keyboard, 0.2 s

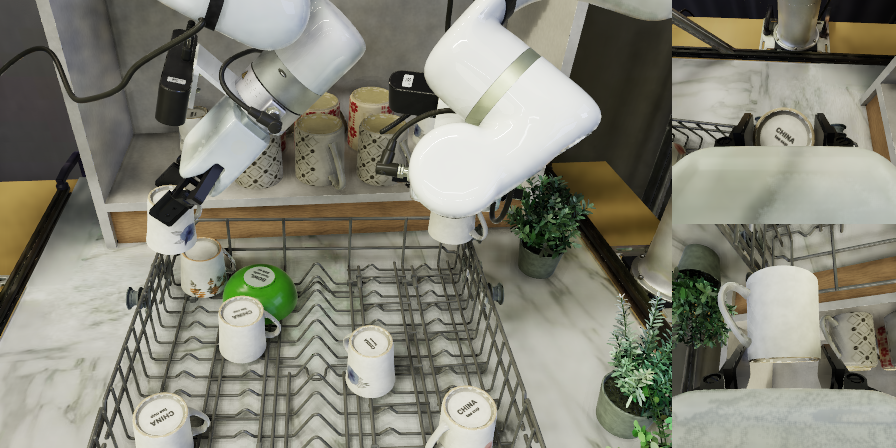R 161 407 630, 21 57 79, -97 1 26, 58. L -202 399 586, -71 70 -9, -13 -1 99, 54. Camera 601, 1 59 80, 100 -1 0

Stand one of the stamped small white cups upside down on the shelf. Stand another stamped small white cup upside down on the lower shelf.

R> d12 r24 w36 x18 L> a13 r24 w36 e8 j1 x14
